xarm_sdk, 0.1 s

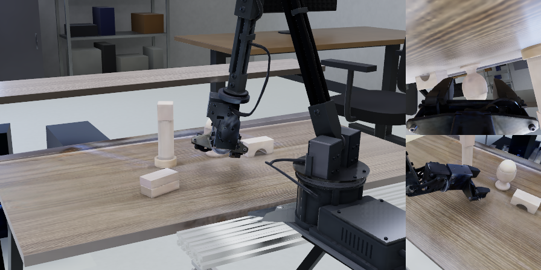R 303 8 40, 85 -39 -36, 48 85 20, 51. Camera -542 491 345, 85 -45 -28, -47 -88 0
arm.set_servo_cartesian([303.1, 7.8, 40.1, 150.5, 65.5, 123.2])
arm.set_gripper_position(839)

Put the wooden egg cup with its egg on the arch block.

arm.set_servo_cartesian([310.7, 5.6, 36.7, 156.8, 70.3, 128.6])
arm.set_gripper_position(850)
